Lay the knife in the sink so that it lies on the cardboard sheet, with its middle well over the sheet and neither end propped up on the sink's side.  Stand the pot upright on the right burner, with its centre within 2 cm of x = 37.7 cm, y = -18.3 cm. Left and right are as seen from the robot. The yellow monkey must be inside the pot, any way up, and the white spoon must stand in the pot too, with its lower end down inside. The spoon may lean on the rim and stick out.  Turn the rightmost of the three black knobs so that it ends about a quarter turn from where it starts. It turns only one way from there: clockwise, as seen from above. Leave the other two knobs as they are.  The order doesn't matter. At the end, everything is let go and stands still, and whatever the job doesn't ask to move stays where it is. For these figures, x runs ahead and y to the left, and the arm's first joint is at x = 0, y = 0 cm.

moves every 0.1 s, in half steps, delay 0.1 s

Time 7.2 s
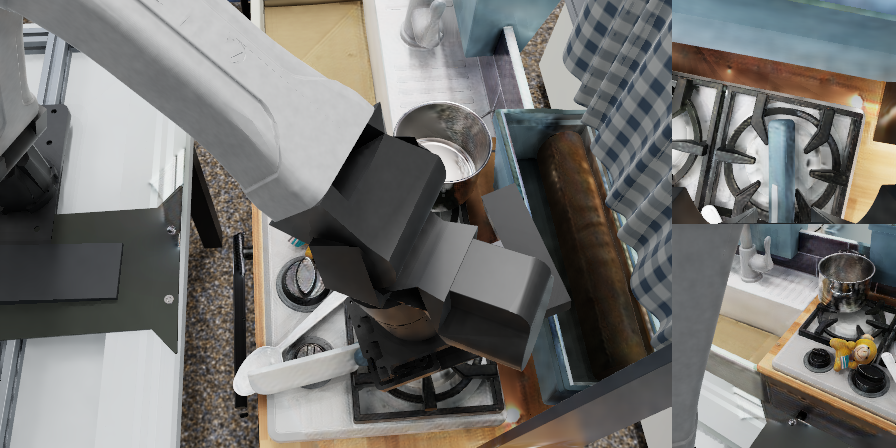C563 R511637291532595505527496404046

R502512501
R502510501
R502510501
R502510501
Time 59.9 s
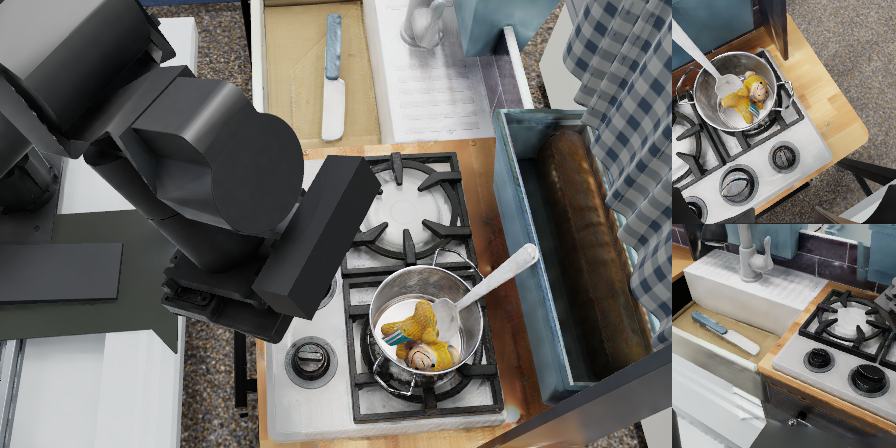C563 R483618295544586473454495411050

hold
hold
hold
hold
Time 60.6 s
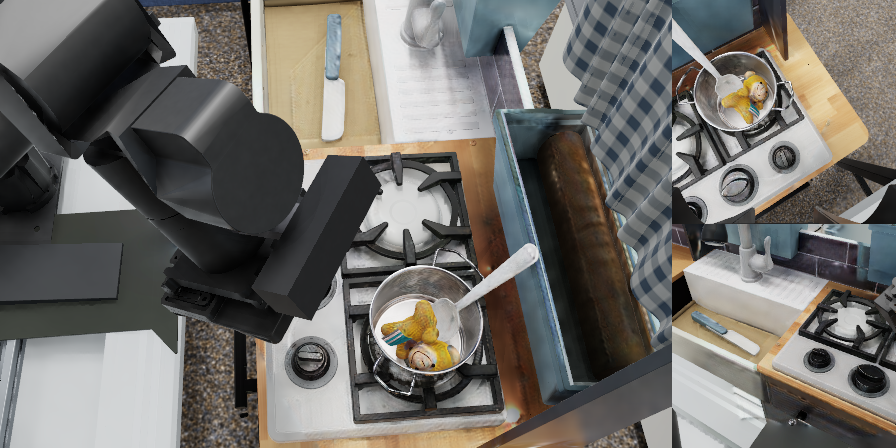C563 R483618295544586473454495411050

done
